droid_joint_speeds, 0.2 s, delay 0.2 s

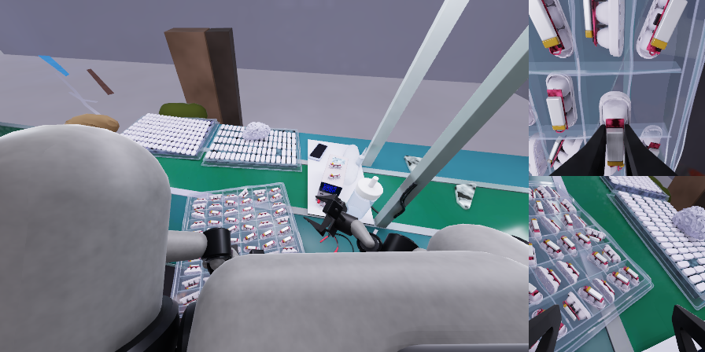R joints 31 75 -10 -138 7 -9 -3, 392 -107 199, 67 68 -29, 73 -55 41, 80. L joints -33 59 -89 -123 9 59 -12, 234 164 70, -2 -2 -100, -99 -15 3, 13. Torso joints 706. Base. Camera 60 62 705, 69 -1 -72, -2 -100 0

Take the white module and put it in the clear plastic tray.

[0.00, 0.00, -0.01, 0.00, 0.00, 0.00, 0.00, 0.11, 0.00, 0.00, 0.01, 0.00, -0.01, 0.01, 0.00, 1.00, 0.000, 0.000, 0.000, 0.00]
